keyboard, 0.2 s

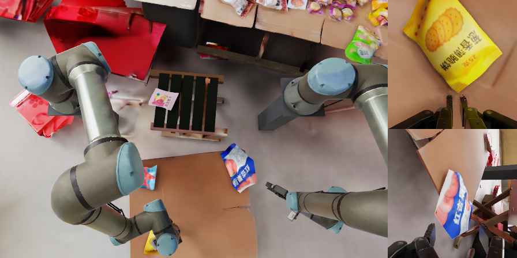R 366 1194 -53, -74 49 47, -41 -87 26, 64. L -87 1236 -245, 0 100 0, -53 0 85, 13. Camera 1426, 1 98 18, 100 -1 0

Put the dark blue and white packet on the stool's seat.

R> x1 L> a1 f6
